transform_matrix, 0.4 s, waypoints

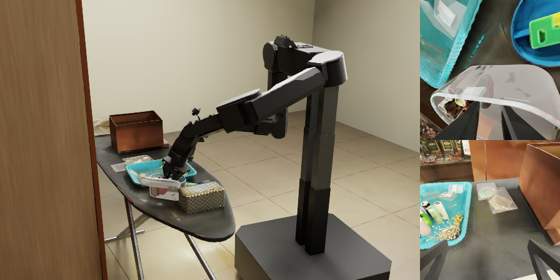R 449 -239 107, 93 -2 -36, -3 -100 -2, 99. L 625 109 58, 32 -22 -92, -59 72 -38, 26. Camera 1033 1686 823, -32 -88 -34, -94 34 0
right matrix: 0.357 -0.029 0.934 0.449 -0.028 -0.999 -0.020 -0.239 0.934 -0.019 -0.358 0.107; gripper: 0.099
left matrix: -0.743 -0.587 0.322 0.625 -0.662 0.716 -0.224 0.109 -0.099 -0.379 -0.920 0.058; gripper: 0.026

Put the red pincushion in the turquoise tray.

left matrix: -0.741 -0.588 0.324 0.635 -0.663 0.715 -0.221 0.103 -0.102 -0.379 -0.920 0.056
